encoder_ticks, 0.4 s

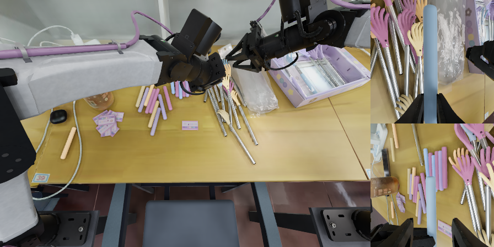R joints 27 116 93 -27 -30 46, 431 -90 167, 27 69 -67, -2 -69 -72, 35. L joints -47 124 99 -19 7 -59, 386 -44 140, 40 -60 -70, 0 -76 65, 11. Camera 43 60 530, 45 -1 -89, -1 -100 1
2351,3370,3103,1738,1710,2567,35,1515,3462,3174,1830,2125,1379,11

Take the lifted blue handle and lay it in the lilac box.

2373,3451,3188,1719,1713,2562,36,1515,3465,3174,1823,2125,1379,0
